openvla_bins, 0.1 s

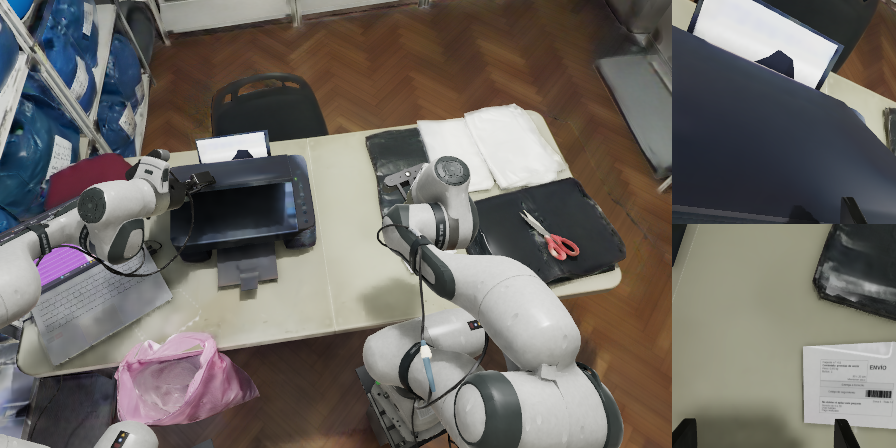R 180 6 1179, -11 30 95, 91 -36 22, 82. L -354 -94 1191, 34 -17 93, 81 -45 -38, 89. Camera 1281, 0 -50 -87

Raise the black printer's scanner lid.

134 132 135 125 129 126 218 123 118 126 121 121 117 253
